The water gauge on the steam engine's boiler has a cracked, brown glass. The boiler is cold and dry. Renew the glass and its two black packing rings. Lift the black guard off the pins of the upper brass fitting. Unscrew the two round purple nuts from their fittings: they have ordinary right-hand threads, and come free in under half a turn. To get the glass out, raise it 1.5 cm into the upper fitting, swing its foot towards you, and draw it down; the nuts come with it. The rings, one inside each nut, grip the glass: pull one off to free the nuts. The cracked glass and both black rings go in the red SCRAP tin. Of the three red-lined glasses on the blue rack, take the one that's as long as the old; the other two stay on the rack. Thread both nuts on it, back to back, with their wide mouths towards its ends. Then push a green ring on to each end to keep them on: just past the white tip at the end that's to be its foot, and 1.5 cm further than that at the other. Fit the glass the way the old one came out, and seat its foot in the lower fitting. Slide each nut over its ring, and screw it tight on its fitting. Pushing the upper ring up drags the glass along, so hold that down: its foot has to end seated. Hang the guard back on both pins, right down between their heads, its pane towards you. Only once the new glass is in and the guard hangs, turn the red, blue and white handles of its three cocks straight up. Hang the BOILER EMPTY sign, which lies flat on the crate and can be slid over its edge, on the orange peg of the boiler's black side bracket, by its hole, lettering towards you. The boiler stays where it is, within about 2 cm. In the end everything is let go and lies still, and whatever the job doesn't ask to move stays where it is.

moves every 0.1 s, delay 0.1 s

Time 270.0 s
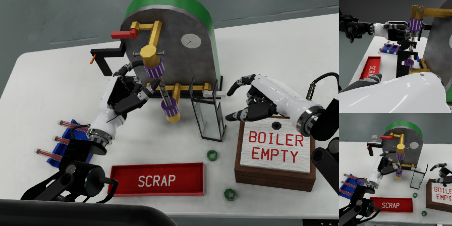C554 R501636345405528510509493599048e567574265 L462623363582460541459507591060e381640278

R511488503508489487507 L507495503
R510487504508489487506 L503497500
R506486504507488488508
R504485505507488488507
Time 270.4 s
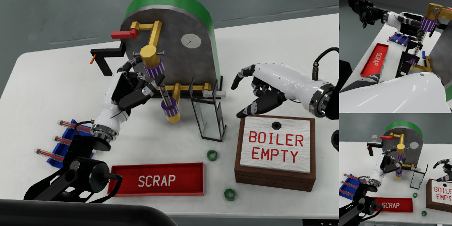C554 R504632345411545497489484598054e566570264 L464622364582460540459507591060e383640279

R500485506508488488507 L501498500500500500480
R497485506508488488506 L501498500500500500480
R494487506508487488507 L500498500500500500479e503501496
R491487506508487488506 L500499500500500500486e503501496
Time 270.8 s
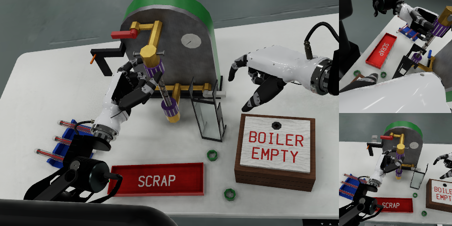C554 R504627346422561487467478592060e565566266 L464621364582460540459506591036e383640279

R489489506507487488507 L500500500500500499491
R488489506507487488506 L500500500500500500491
R487490507508487488507e495499513 L500500500500500500491
R486491506508487488505e494499513
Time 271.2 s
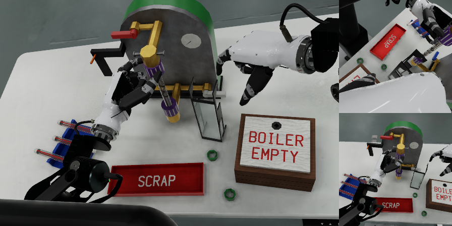C554 R500623349438576482447477581066e563564270 L464621364582460540459507591036e384640278

R487497503506487488500
R486495504506487488500
R485494506507487488500
R485495505507486487500
